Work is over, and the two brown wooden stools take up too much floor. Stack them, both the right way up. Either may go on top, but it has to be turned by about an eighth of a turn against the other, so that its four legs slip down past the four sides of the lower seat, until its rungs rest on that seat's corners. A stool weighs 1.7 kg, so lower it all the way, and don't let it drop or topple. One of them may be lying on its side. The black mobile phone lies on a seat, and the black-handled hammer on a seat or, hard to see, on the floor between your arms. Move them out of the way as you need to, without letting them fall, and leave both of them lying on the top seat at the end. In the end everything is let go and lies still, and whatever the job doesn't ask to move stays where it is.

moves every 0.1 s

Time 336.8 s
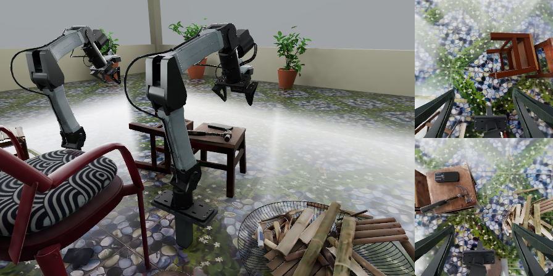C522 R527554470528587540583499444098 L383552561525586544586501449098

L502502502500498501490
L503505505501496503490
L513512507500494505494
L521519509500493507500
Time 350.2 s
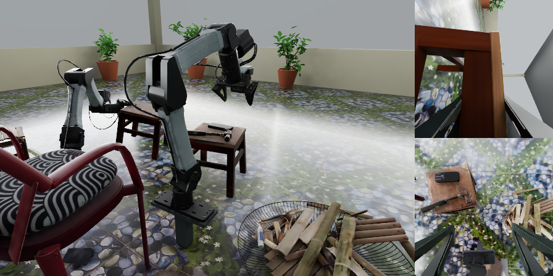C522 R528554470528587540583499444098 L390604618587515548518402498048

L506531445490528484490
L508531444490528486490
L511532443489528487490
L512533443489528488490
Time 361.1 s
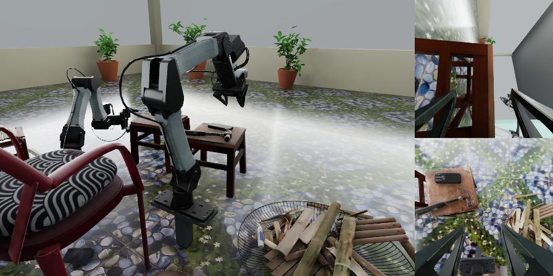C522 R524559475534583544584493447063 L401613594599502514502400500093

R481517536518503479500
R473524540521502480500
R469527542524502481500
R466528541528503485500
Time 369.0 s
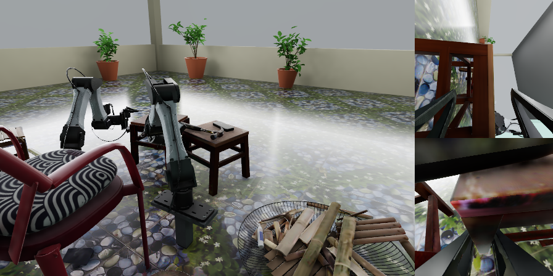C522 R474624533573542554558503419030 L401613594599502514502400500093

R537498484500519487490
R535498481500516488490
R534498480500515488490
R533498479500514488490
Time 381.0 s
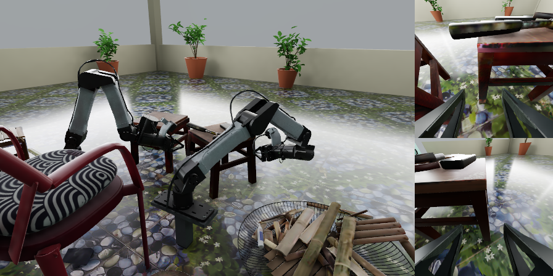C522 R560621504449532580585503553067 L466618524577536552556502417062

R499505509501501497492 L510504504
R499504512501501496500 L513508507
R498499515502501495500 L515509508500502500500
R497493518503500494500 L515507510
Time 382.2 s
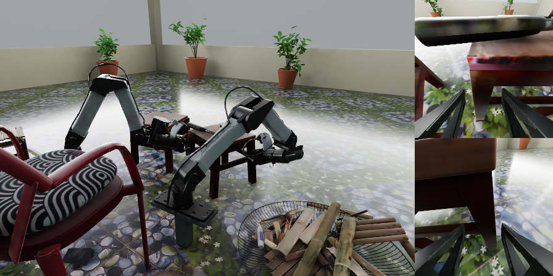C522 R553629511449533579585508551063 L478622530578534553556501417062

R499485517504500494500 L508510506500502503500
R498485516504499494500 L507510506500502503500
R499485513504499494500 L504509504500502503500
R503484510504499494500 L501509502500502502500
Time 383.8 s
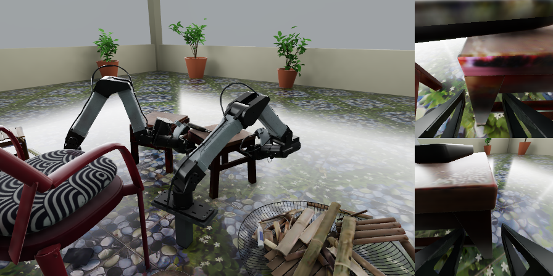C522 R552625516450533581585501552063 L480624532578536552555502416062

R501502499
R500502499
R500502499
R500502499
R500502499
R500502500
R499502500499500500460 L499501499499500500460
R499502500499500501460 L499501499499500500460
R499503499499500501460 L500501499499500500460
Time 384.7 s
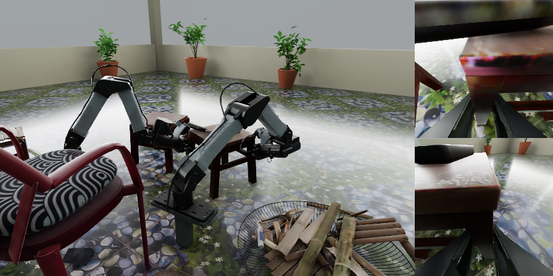C522 R552624516450533580585502552032 L480624532578536552555503416031

R501502500499500500469 L499500500500500500471
R501502500499500500469 L499501500500500500471
R500502500499500500469 L499501500500500500471
R500499499498500500490 L497501500499500504490
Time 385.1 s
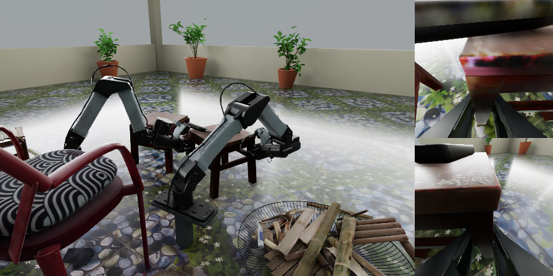C522 R552624516450533580585501553032 L480624532578536552555503416031

R500496499496501499490 L495502500499500507490
R500485499497501498490 L495492500500500508490
R500474499497501497490 L494483500501500509490
R500464499498501495490 L496471500501500507490
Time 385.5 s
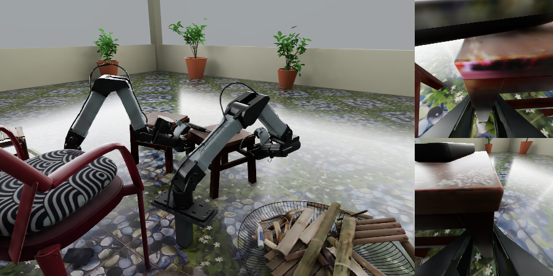C522 R552624516450535579584499553031 L479624532576541551553506416030

R501454499499502495490 L498459501502499504490
R501450500501502497490 L502453502503498498490
R504447500503503499490 L506448502505499493490
R506448500505504501490 L508450503506499491490
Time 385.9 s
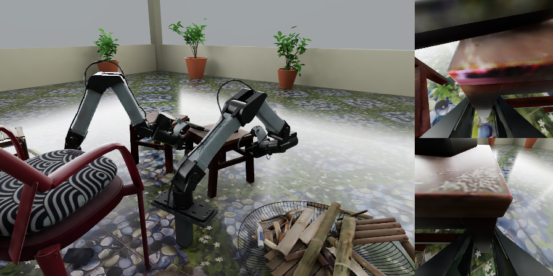C522 R550624516450541577583497556030 L477623532573547551554508416030

R507448500506504501490 L509451504506499491490
R507449500506504502490 L509452504506499491490
R507449500506504502490 L509451504506499491490
R507449500506504502490 L509452504506499490490
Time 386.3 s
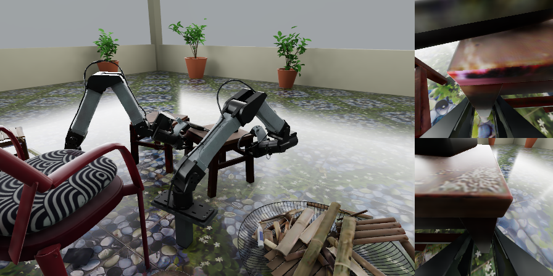C522 R550624516450541576583497556030 L477622532572547550554507416030

R507449500506504501490 L509452504506499490490
R508450501506504501490 L509453505507499490490
R508452502507504501490 L510455505508499490490
R508457503508504501490 L510459506508499490490
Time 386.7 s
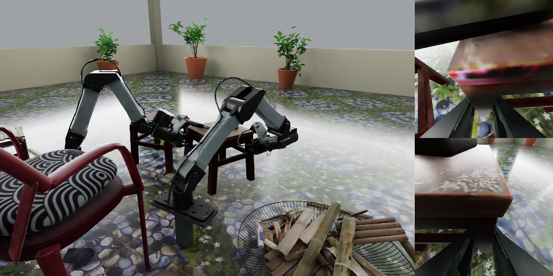C522 R550619516451542576583496555030 L477618532573547550554506416030

R508465503507503502490 L510466506508499491490
R507475502506503503490 L508473505507499493490
R505481502506502504490 L507477505506499494490
R504484503505502504490 L505480504505499494490
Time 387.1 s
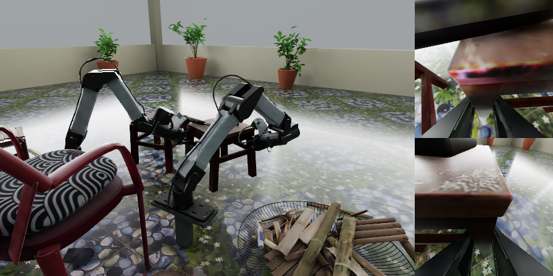C522 R551615516452541578584494554030 L479615532574544550553507416030

R503485503504502504490 L505482504505498494490
R503485503504501503490 L504482504505498494490
R503485503504501503490 L504483504505498494490
R503485503504502503490 L504483504505498494490
R503485503504502503490 L504483504505498494490
R503485503504501504490 L504483504505498494490
R502487503503501504490 L504484504504499495490
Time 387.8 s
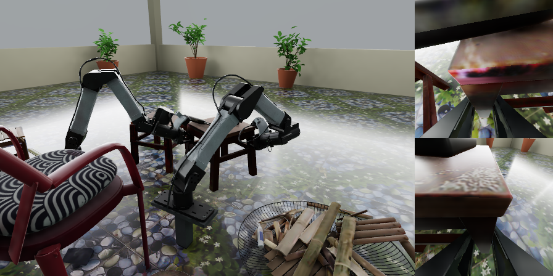C522 R551614516453540579584493554030 L479614532574543551554508416030

R502489502503501504490 L503486504503499495490
R501490502502501504490 L503487503503499495490
R502490502502501504490 L503487503503499495490
R501490502502501504490 L503486503503499495490
R501490502502501504490 L503487503503499495490
R501490502502501504490 L503487503503499495490
R501490502502501504490 L503487503503499496490
R501490502502501504490 L503487503503499496490
R501490502502501504490 L503487503503499495490
R501490502502501504490 L503487503503499496490
R501490502502501504490 L503487503503499496490
R501486502502502505490 L502486503502500497490
R501483501501502506490 L501486503502500499490
R500472501500503507490 L500478504501502501490
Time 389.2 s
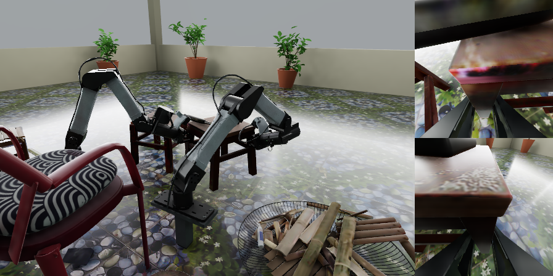C522 R551613516452539579584494554030 L479613532574543551554508416030

R500462501500504507490 L499472504501503502490
R499447500499506507490 L499460506501505503490
R499436500499507508490 L499452505501506504490
R498426500499508508490 L499443507500508504490
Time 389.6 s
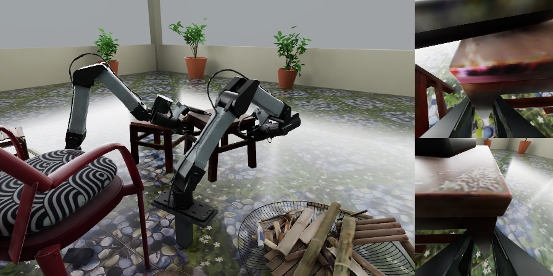C522 R551601516455539580586494551030 L479600534575543550551509415030

R497422499499508508490 L498440507500508505490
R497421499498509508490 L498438506500509504490
R496423499498509508490 L497438506499509504490
R495427502498509508490 L495440506499510504490
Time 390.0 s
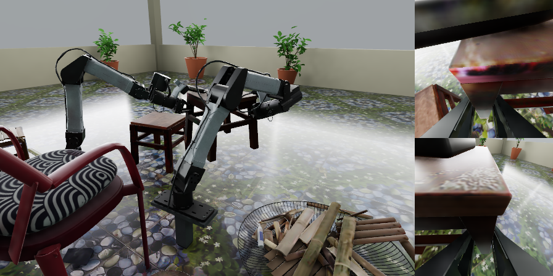C522 R550576515460537584589491546030 L479576537579540547547510412030

R494430505498510508490 L492441507498511504490
R486436514499509507490 L483445513498510503490
R480439522500509506490 L475446518499510501490
R472450529500508505490 L468455523499508500490
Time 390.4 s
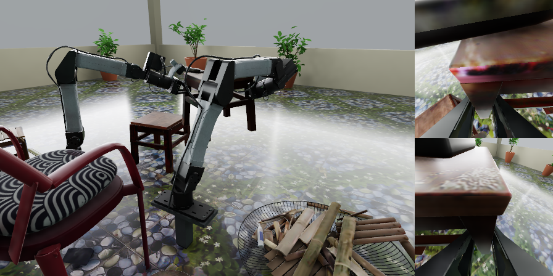C522 R544556518465536587591490540030 L475557543582539543542510410030

R469458533502506504490 L465460526500507498490
R472469531502505504490 L469468525501505498490
R475478528503504504490 L473474523501504497490
R483488521502502504490 L482481519501502498490
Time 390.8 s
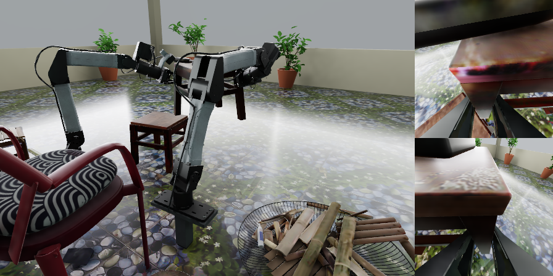C522 R533547524467536587591489539030 L464548551583538542541510410030

R488492517502501504490 L488484517501501497490
R494493514503501503490 L495485513502501496490
R497492512503501503490 L498485511502501496490
R498491511504501503490 L498484510503501496490
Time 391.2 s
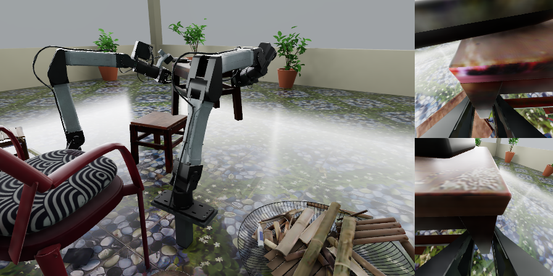C522 R532547526467537587591491539030 L462549552582539541541509409030

R499490510504501502490 L499483509503501495490
R499490510504501502490 L499483509503501495490
R499490510504501502490 L499483509503501495490
R499490509504501502490 L500483508503501495490
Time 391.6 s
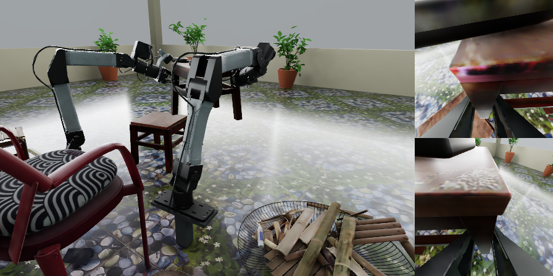C522 R531547527467537587592491539030 L462548553582539541541509409030

R501491507504501502490 L501484506503501496490
R502492504503501502490 L503487503502501496490
R503493503503501501490 L504491501502501497490
R504493502503500500490 L504494499
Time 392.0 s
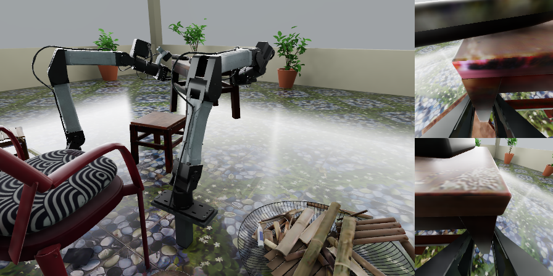C522 R530546528466535587592493538030 L461545555583536542541511410029

R504495502 L503497499
R503496501 L503498498
R503496501 L503499498
R503497501 L503500498
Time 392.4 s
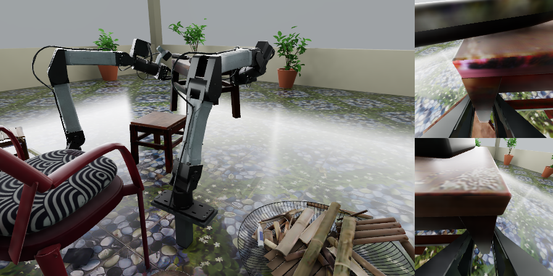C522 R530546528466534588592492538030 L461544555583535543541512410029

R503498500 L503500498
R502498500 L502501498
R502498500 L502501498
R502498500 L502501498
R502498500 L502501498
R502498500 L502501498
R502498500 L502501498
R502498500 L502501498
R502498500 L502501498
R502498500 L502501498
R501500502500501500490 L500504497497502500490
R500501504499503500490 L497506497496503500490
R493502510499504500490 L489507500495504501490
R486502516499505500490 L481509504495505501490
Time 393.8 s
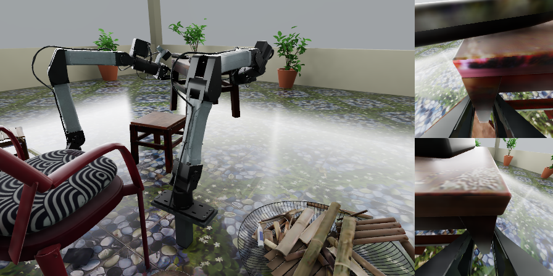C522 R529546529467534588592492538030 L460544557584534543541512410029

R475502523498506500490 L469510509494507502490
R468501528498507500490 L460511511494508502490
R458498533499507499490 L451510514494508501490
R454496536500507498490 L447509516495509501490
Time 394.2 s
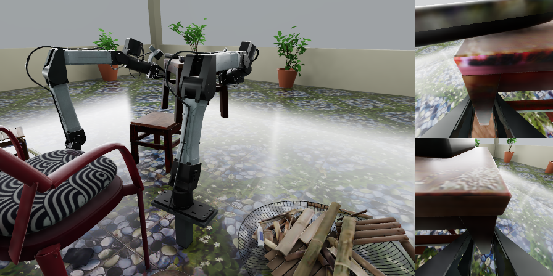C522 R516548538466536587593498537030 L448544566584536541540510409029

R453494537502507496490 L446507518496509500490
R454491538504507495490 L447506520497509500490
R454489538505507493490 L448503521498509499490
R454487540506507493490 L449500522499508499490
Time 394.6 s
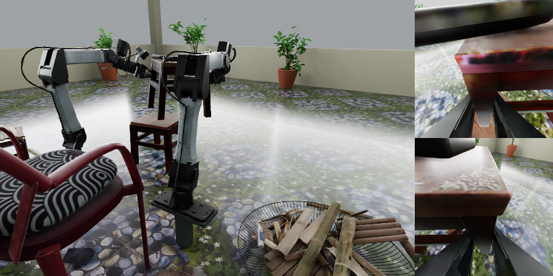C522 R497550547467540585593502536030 L429546576584538538538507408029

R455486543507506492490 L449497526500507498490
R456486547508506492490 L450495531501507498490
R457486548508505491490 L452495535500505498490
R456488546507505490490 L453497537499504498490
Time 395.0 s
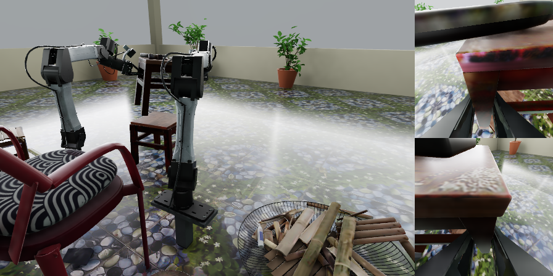C522 R479549557465541584593505536030 L411544587584539537538507408029

R468481535507503489490 L465490529499502498490
R478474524506502488490 L476483522498500497490
R491468514507502488490 L489478514499500497490
R496465509509502487490 L496477510500500496490
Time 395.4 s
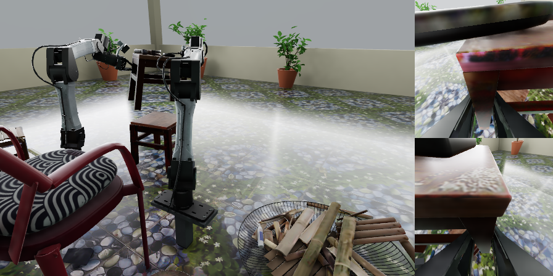C522 R472544563464541584593506537030 L404538592584539538539507408029

R498470508510503487490 L497484510501501496490
R498477510510503487490 L498492511501501497490
R498486511509503488490 L498501513
R498491512509503488490 L498506513
